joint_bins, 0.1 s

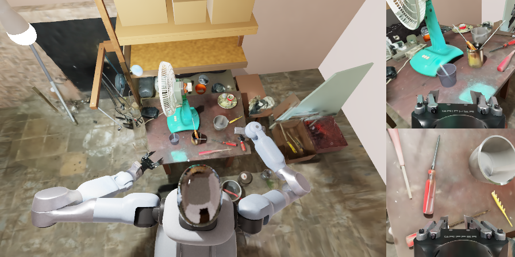R joints -15 40 -17 92 -23 -30 -70, 571 -269 68, 36 10 -93, 93 -4 36, 30. L joints 42 17 38 -132 -59 -16 -10, 369 257 149, 73 -44 -52, -59 -79 -16, 61. Camera -110 8 1353, 49 3 -87, 5 -100 -1

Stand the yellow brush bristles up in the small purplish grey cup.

145 146 112 101 115 147 122 71 131 132 140 124 121 113 118 250
